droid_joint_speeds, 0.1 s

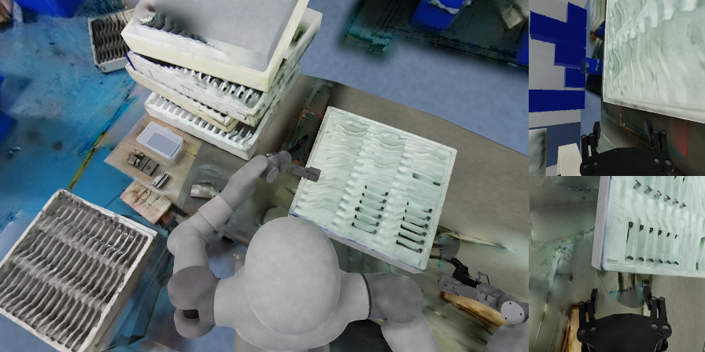R joints -79 25 72 -102 2 -44 66, 61 -545 171, 47 21 -86, 88 -24 42, 70. L joints -42 14 58 -79 32 7 -29, 546 -118 181, 56 -69 -46, -52 14 -84, 70. Camera 11 49 1256, 36 1 -93, -3 -100 -2

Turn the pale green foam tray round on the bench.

done
